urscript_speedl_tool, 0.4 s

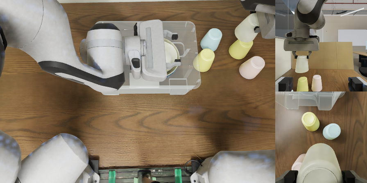R 405 651 476, 0 100 -1, -3 1 100, 59. L 126 635 353, 100 0 4, 4 0 -100, 77. Camera 891, 1 95 32, 100 -1 0

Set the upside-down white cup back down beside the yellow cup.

speedl(in_tool([-0.106, 0.219, 0.099, -0.01, 0.00, 0.00]), a=5) # right
rq_move(79) # right
speedl(in_tool([0.000, -0.001, -0.277, 0.00, 0.00, 0.00]), a=5) # left
rq_move(0) # left
